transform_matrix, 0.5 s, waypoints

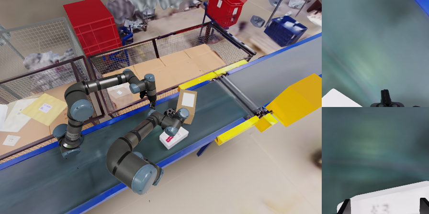R 345 -425 527, 3 31 -95, 80 -58 -17, 88. L 451 -259 546, -24 -17 -95, 96 7 -26, 0. Camera -150 -550 1628, 50 19 -85, 35 -94 0
right matrix: 0.600 0.799 0.029 0.345 0.754 -0.578 0.311 -0.425 0.266 -0.165 -0.950 0.527; gripper: 0.088
left matrix: -0.115 0.963 -0.245 0.451 0.983 0.074 -0.169 -0.259 -0.145 -0.260 -0.955 0.546; gripper: 0.000

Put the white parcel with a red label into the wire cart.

right matrix: 0.586 0.810 0.023 0.280 0.766 -0.563 0.312 -0.561 0.266 -0.165 -0.950 0.533
left matrix: 0.318 0.872 -0.373 0.380 0.921 -0.378 -0.098 -0.390 -0.227 -0.312 -0.923 0.546
